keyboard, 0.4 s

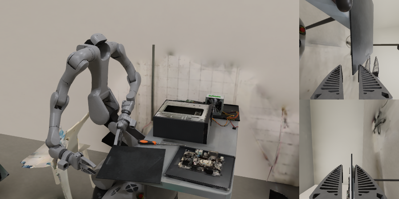R -313 872 1246, 81 0 -59, 0 100 0, 36. L -218 883 1534, -18 53 -83, -11 -85 -52, 49. Camera 884, 0 34 94, 100 0 0

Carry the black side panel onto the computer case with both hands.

R> d11 f8 s10 L> a2 s9
